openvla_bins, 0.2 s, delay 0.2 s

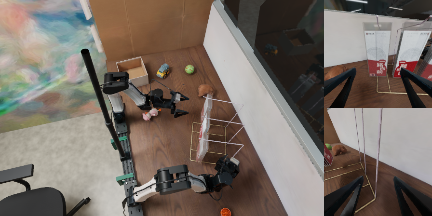R 369 273 1132, 62 -55 56, 78 52 -34, 65. L 142 -13 1228, 99 11 -3, -11 84 -53, 91. Camera 1240, 0 -52 -85

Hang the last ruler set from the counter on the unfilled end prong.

124 133 124 128 128 128 229 128 128 128 128 128 129 255
